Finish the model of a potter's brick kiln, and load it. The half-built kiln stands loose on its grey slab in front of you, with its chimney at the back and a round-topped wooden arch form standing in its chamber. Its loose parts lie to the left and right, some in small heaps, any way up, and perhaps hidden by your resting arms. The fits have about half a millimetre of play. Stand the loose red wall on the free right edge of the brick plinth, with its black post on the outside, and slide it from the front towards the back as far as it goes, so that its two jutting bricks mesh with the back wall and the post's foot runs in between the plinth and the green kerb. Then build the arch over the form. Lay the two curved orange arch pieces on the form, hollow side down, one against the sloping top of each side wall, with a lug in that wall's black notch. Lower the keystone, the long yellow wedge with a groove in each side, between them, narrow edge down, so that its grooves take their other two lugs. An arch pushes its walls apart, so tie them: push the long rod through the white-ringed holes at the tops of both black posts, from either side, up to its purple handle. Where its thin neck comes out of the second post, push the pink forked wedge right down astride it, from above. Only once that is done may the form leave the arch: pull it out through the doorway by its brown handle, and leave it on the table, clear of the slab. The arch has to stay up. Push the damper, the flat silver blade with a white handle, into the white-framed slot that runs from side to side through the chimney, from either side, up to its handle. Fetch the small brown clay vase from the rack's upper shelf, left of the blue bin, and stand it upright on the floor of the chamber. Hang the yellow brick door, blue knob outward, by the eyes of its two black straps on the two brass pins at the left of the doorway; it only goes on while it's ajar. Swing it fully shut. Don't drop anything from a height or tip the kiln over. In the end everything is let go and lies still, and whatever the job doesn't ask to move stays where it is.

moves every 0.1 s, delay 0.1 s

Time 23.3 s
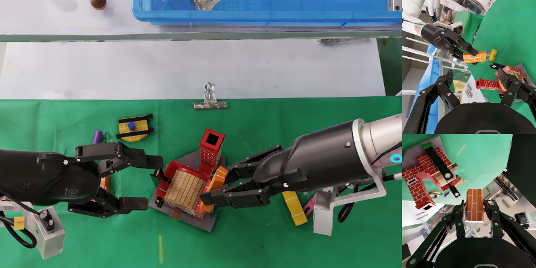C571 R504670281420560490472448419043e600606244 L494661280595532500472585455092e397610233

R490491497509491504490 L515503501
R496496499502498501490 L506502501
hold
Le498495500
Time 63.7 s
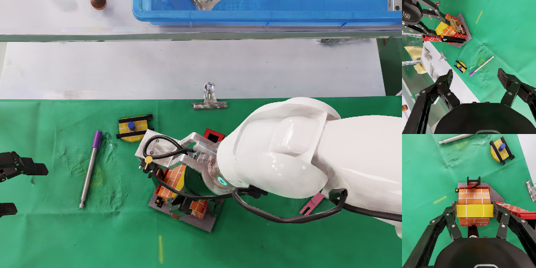C571 R493701291471595513538500592071e570586259 L438676282556581518436555447092e381585214

R500503500
hold
hold
hold
R500500500500500500514
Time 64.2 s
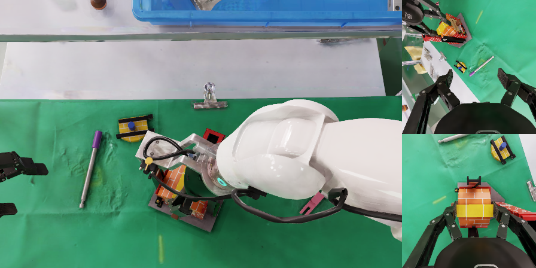C571 R493702291471595513539500592071e570588259 L438676282556581518436555447092e381585214

R500500500500500500514
R500500500500500500511
hold
hold
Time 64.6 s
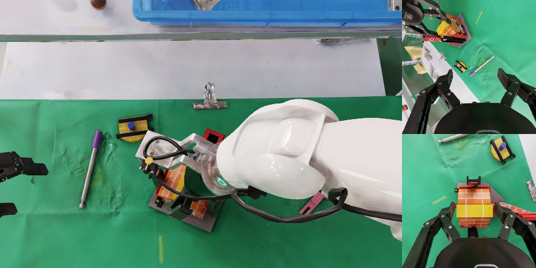C571 R493702291471595513539500592083e570588259 L438676282556581518436555447092e382585214

hold
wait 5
R501493499 L502505505494493501460
R503487498 L503510510489485501460
R506477499 L504516516484477503460
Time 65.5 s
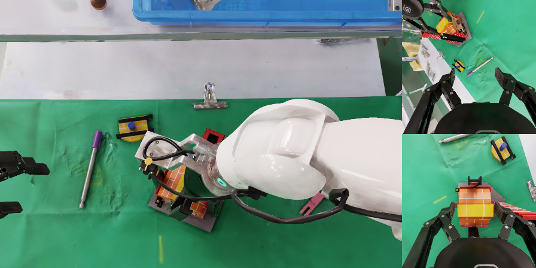C571 R493700290470595512538500592083e571586258 L439678285553583517443550435064e383584217

R509471499 L504520517480470504474
R514467500501490500500 L507521520482468504486
R519466499502481499500e518489495 L506522520484467504494
R532472500503473500500 L505522520486466504500
